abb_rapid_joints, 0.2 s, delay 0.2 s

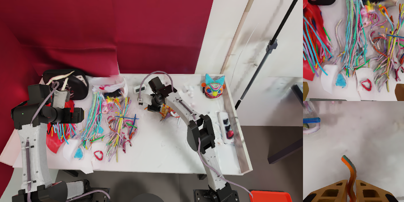R joints 32 136 126 -56 -13 -50, 454 13 96, 21 40 -89, 98 -14 17, 7. L joints 13 77 99 -84 7 10, 276 355 309, 49 -1 -87, 1 -100 2, 94. Camera -107 -26 981, 56 3 -83, 2 -100 -2
T_ROB_R: MoveAbsJ [31.6,136.3,126.0,-56.4,-12.9,-49.9], vmax, fine, tool0;
T_ROB_R: g_MoveTo 7.4;
T_ROB_L: MoveAbsJ [13.0,76.8,98.9,-83.6,7.2,10.3], vmax, fine, tool0;
T_ROB_L: g_MoveTo 94.0;

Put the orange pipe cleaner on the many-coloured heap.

T_ROB_R: MoveAbsJ [39.1,134.5,130.8,-54.3,-7.0,-53.4], vmax, fine, tool0;
T_ROB_R: g_MoveTo 3.9;
